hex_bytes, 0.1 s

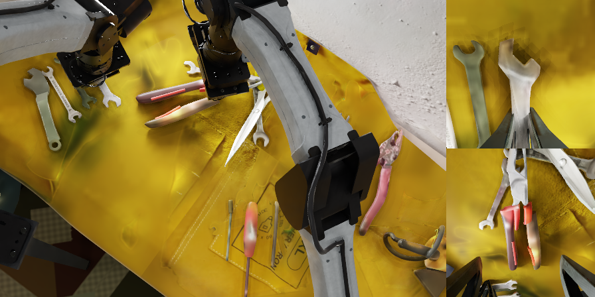R 88 737 340, -4 100 3, 28 4 -96, 78. L -114 829 371, -11 98 16, 86 1 52, 14. Camera 845, 14 95 27, 99 -14 0

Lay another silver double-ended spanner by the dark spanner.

7E77CD8578398007C23258077FE7FA800800800B2D
